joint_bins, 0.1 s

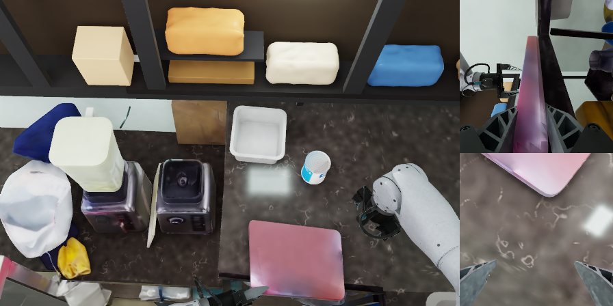R joints 31 -23 -51 -92 7 -13 68, 390 -380 309, 0 1 -100, 85 52 1, 82. L joints -56 74 114 -108 106 -36 24, 217 -100 256, 40 -92 0, -1 0 -100, 24. Camera 25 -7 1437, 45 1 -89, 3 -100 0

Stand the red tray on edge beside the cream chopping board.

128 128 128 128 128 128 128 255 131 128 127 122 126 127 124 0
